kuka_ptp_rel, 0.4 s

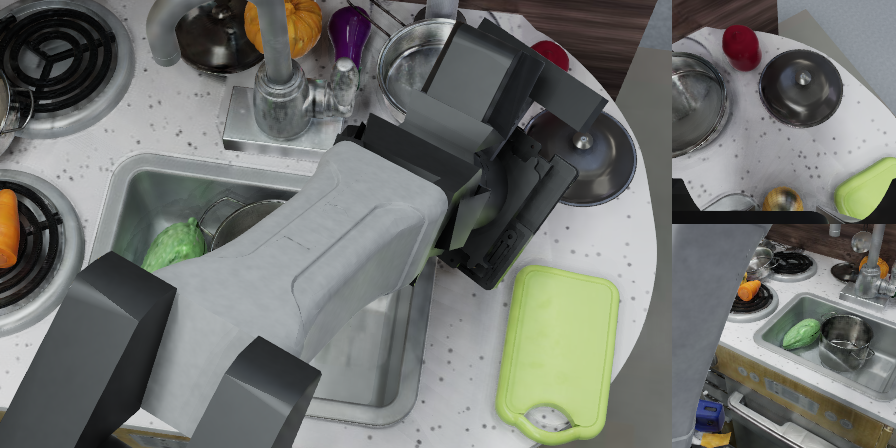R joints -23 117 79 -19 6 8, 428 -192 22, 47 -31 -83, -55 -84 1, 52. Camera 64 -148 770, 43 6 -90, 14 -99 0

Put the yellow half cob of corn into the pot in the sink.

PTP_REL {A1 -0.02, A2 0.00, A3 0.02, A4 0.01, A5 0.12, A6 0.00}
GRIP(51.9)
